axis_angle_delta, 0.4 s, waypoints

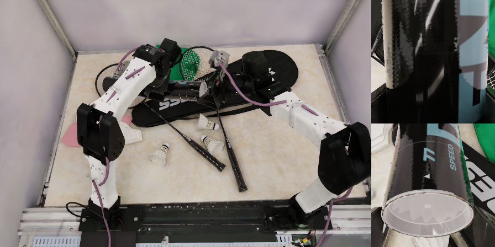R 360 -11 228, 31 90 -31, 94 -34 -5, 67. L 414 147 170, 36 33 -87, 93 -21 31, 63. Camera -158 20 953, 48 3 -88, 0 -100 -4

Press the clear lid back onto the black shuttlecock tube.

right position: -0.1 0.2 -0.2; rotation: 0.23 0.31 0.92 0.1; gripper: 8.6
left position: -0.2 -0.9 0.1; rotation: -0.80 0.27 -0.54 1.4; gripper: 2.2
